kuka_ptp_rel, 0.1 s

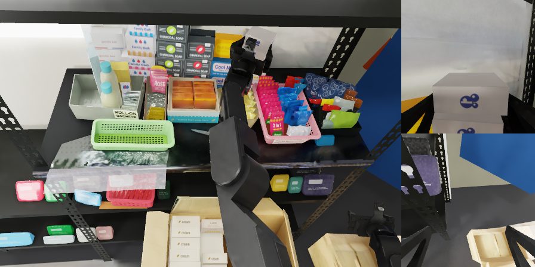R joints -6 8 0 -86 0 -1 35, 611 -266 -249, 83 -9 -54, -2 -99 13, 99. L joints 86 -11 -46 6 46 -26 15, 935 225 212, 91 -32 26, -33 -94 -1, 84. Torso joints 61. Base. Camera 135 369 726, 62 0 -78, 9 -99 6

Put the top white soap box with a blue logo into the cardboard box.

L: PTP_REL {A1 0.07, A2 0.01, A3 4.40, A4 -0.03, A5 -6.79, A6 0.09, A7 -0.17}
L: GRIP(43.5)
